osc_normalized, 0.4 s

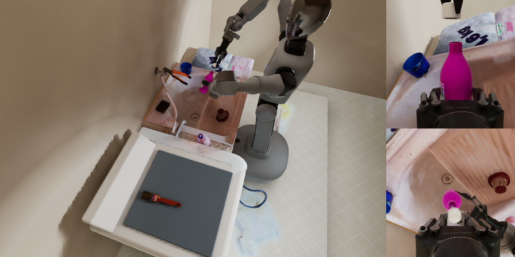R 434 -77 204, 24 51 -83, -78 61 15, 29. L 470 -8 76, 40 -71 -59, -90 -18 -40, 63. Camera 185 1154 1261, 18 -52 -84, -95 -32 0

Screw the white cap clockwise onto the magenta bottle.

[0.001, 0.004, -0.001, 0.000, 0.000, 0.000, 0.65, 0.003, -0.003, -0.002, 0.000, 0.000, 0.000, 0.01]
